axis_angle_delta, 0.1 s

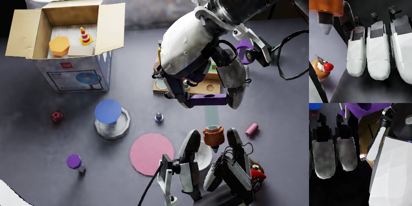R 399 -59 226, -74 -9 -66, -19 -92 35, 59, tips 38 113 70, 42 30 76, 22 73 5, 37 71 -9, 48 71 -25. L 350 -67 185, 96 -12 -27, -6 -97 23, 44, tips 44 -107 72, 44 -37 75, 22 -72 11, 34 -72 -3, 47 -70 -18. Camera 136 -7 712, 47 7 -88, 1 -100 -8

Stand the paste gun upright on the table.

right rotation: -0.26 -0.14 -0.96 0.1; gripper: 4.6; thumb: 0.0 0.0 0.0; index: 0.0 0.0 0.0; little: 0.0 0.0 0.0
left position: 0.3 0.1 0.1; rotation: 0.06 -1.00 0.00 0.4; gripper: 2.3; thumb: 0.0 0.2 0.0; index: 0.0 0.0 0.0
